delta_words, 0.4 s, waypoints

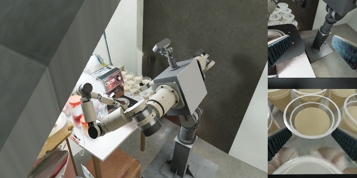R 28 1053 1499, -58 69 43, 60 0 80, 76. L -74 841 1043, 78 56 28, 45 -19 -87, 76. Camera 1117, 0 56 83, 100 0 0

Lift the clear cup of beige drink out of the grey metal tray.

R left 5 down 6 away 4 tipaway 0 L tipaway 0
